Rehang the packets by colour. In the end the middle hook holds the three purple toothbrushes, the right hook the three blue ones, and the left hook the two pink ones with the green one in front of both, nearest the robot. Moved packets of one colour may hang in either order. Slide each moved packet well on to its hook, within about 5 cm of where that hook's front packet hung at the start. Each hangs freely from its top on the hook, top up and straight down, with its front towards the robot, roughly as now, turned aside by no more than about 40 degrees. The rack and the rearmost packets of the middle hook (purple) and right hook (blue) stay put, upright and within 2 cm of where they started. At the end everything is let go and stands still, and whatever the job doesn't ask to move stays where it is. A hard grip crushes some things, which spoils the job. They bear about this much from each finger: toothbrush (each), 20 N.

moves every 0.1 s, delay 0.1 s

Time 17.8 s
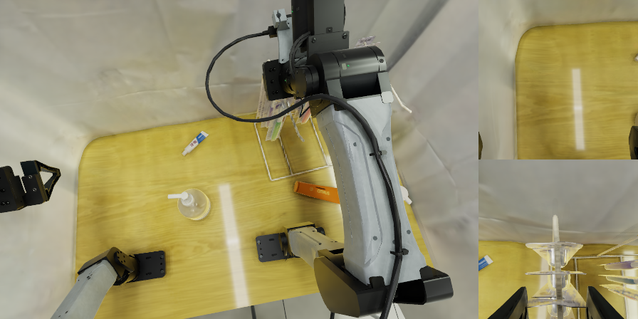C571 R520603332485578561597499525041 L403601276491587549599501516098

hold
R500497500501500500507
R500493501502500500500
R500493501
R500494501
R500497500
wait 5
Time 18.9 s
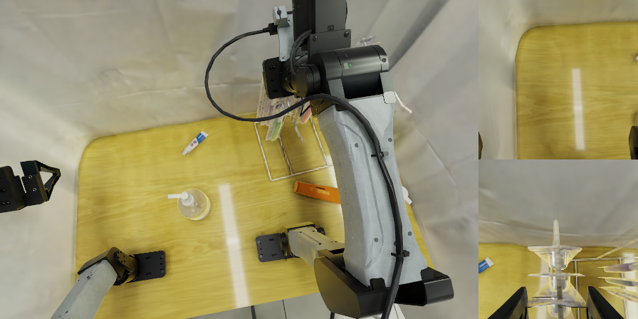C571 R520601333485577562597499525041 L403601276491587549599501516098

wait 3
R506500501500502500500
R512499502500504500500
R516499503500505500500
R519500503500506500500
R519503500498505500500
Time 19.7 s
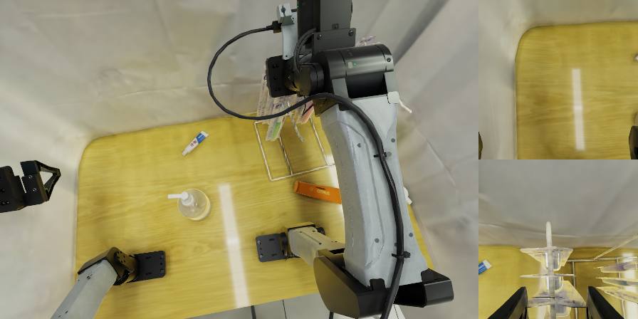C571 R522600333486577563597499522041 L403601276491587549599501516098

R518505498497503500500
R521502497495497500500
R524498496493490500500
R522498486494491500500
R517502474495493501500
